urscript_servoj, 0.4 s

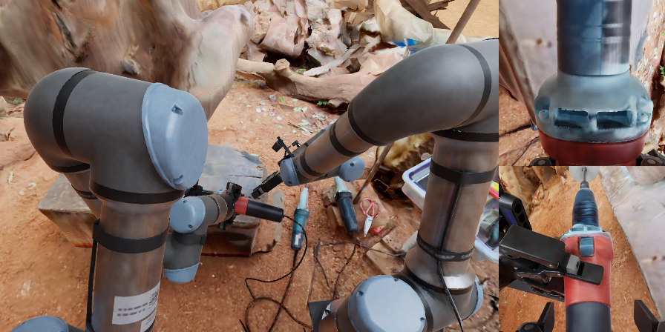R joints -79 -116 -127 -38 148 -49, 406 -127 169, -26 81 -53, 68 -23 -70, 75. L joints -113 -124 -143 41 78 -91, 394 -76 137, 54 -46 -71, 67 -28 69, 58. Camera -113 1 886, 66 -13 -74, -13 -99 6
servoj([-1.3829, -2.0285, -2.2236, -0.6654, 2.5762, -0.8549]) # right
rq_move(37) # right
servoj([-1.9758, -2.1725, -2.4976, 0.7203, 1.3567, -1.5847]) # left
rq_move(87) # left

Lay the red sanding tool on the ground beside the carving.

servoj([-1.5396, -1.9726, -2.3329, -0.2557, 2.2848, -0.5915]) # right
rq_move(36) # right
servoj([-1.6611, -1.8222, -2.6284, 0.1673, 1.2278, -1.3992]) # left
rq_move(204) # left
